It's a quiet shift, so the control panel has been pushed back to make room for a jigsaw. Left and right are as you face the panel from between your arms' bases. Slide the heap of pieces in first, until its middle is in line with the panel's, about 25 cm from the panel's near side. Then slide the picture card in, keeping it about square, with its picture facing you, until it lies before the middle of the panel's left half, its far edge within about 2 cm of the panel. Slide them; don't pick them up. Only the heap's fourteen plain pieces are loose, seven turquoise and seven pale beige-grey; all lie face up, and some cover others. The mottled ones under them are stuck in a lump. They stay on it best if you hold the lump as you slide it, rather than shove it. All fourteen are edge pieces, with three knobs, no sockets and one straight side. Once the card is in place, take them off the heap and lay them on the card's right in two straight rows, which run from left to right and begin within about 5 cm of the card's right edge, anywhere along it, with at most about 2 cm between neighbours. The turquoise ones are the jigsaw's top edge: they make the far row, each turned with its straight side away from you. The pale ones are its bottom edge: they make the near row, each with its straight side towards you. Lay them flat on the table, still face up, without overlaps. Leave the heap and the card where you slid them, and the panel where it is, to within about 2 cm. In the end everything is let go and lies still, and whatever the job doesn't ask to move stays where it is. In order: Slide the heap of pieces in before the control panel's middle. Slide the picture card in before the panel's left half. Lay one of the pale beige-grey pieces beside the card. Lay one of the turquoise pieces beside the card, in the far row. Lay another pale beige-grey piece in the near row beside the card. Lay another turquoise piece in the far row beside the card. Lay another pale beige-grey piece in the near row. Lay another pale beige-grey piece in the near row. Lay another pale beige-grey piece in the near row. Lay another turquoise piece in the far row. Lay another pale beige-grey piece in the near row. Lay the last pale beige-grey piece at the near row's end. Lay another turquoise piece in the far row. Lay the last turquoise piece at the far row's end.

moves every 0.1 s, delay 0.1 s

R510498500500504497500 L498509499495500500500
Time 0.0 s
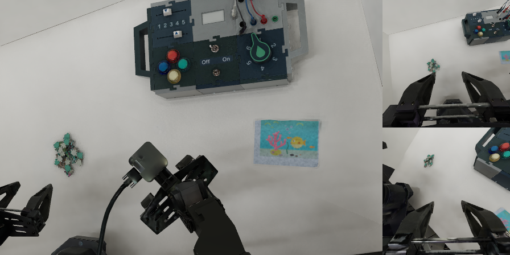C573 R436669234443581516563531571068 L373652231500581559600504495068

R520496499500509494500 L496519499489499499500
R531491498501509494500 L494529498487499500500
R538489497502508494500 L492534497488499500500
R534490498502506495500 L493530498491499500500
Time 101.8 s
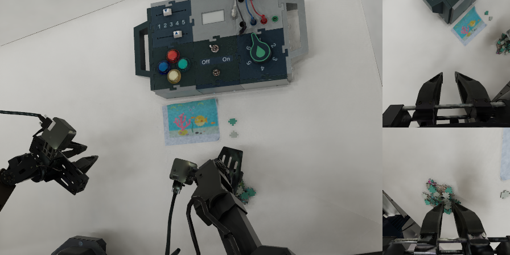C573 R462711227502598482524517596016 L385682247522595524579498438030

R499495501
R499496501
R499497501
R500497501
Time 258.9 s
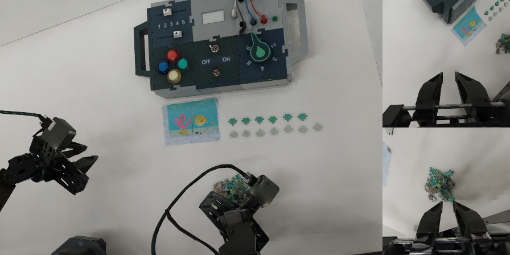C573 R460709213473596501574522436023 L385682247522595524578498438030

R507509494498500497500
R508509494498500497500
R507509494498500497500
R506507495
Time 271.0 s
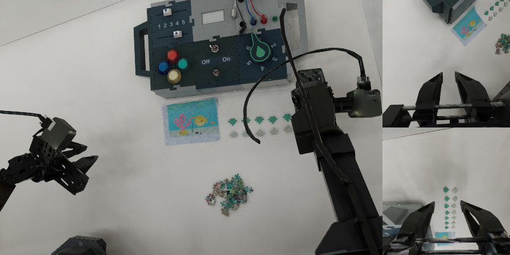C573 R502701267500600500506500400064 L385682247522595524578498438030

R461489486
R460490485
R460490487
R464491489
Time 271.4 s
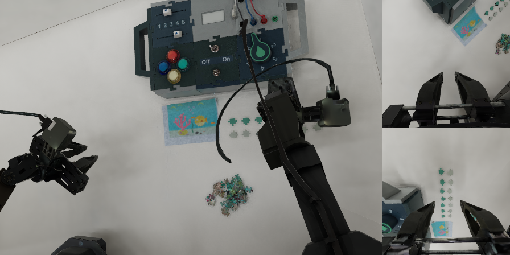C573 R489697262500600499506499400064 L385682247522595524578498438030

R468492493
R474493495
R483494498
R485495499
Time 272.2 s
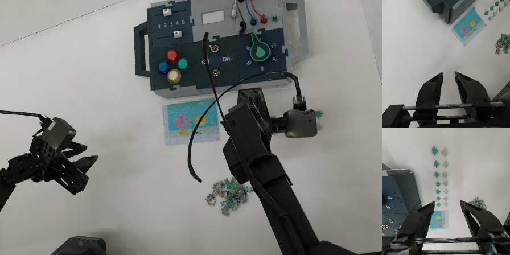C573 R478694258500600498506498400064 L385682247522595524578498438030

R487496499
R487496499
R488497500
R491498501
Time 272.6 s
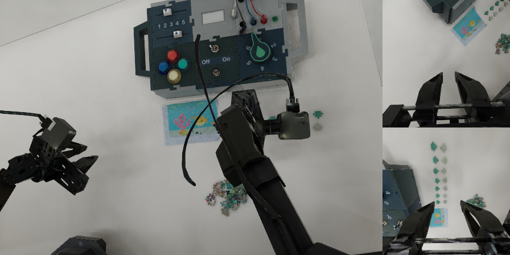C573 R475694258500600498506498400064 L385682247522595524578498438030

R493498502
R495499501
R495499501
R495499501
R495499501
R496500501
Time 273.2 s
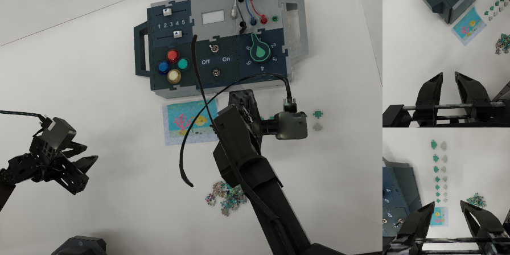C573 R474693258500600499506499400064 L385682247522595524578498438030

R497500500
hold
hold
hold
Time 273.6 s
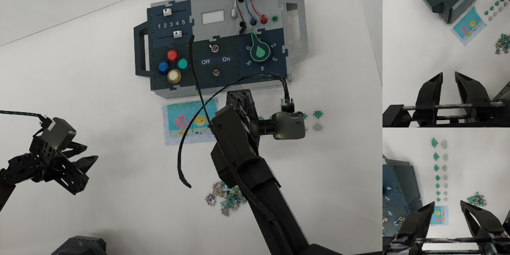C573 R474693258499600499506499400064 L385682247522595524578498438030

R501502500
hold
hold
hold
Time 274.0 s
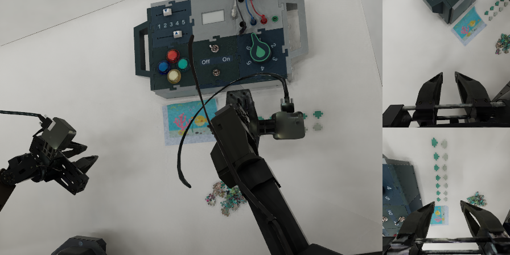C573 R474693258499600499506499400064 L385682247522595524578498438030

R501502499
hold
hold
hold
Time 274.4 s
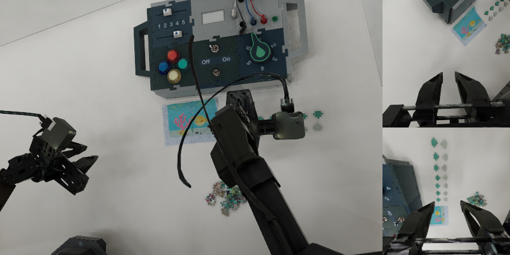C573 R474693258500600499506499400064 L385682247522595524578498438030

hold
hold
hold
hold
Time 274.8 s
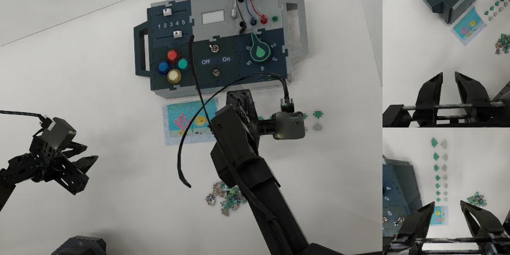C573 R474693258500600499506499400064 L385682247522595524578498438030

done
